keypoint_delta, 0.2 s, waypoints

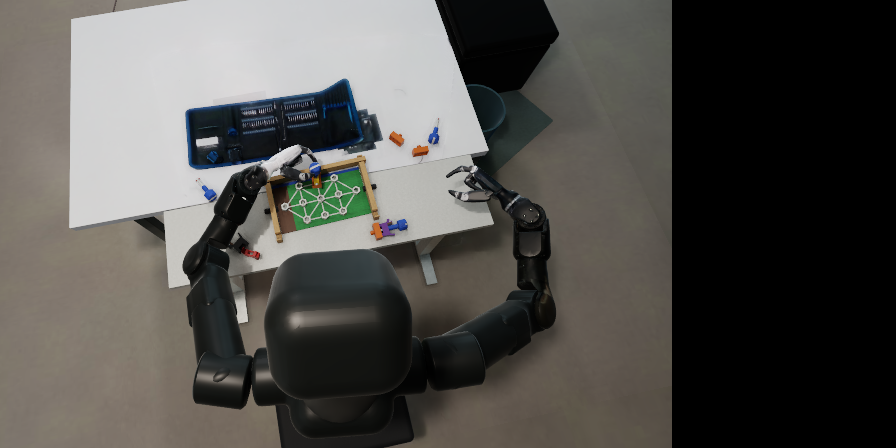R 301 999 441, -98 20 -1, -5 -17 98, 35, tips -33 85 168, -36 142 179, -33 94 115, -52 95 113, -70 99 108. L -72 1043 511, 84 52 -15, 19 -2 98, 31, tips 3 88 164, 5 142 177, 14 99 112, 32 102 111, 50 107 111. Camera 1151, -1 95 31, 100 1 0

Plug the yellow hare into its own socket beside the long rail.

R500500500500501494500499506t500501500i500500500 L500506499495501470506500530t500500500i500500500
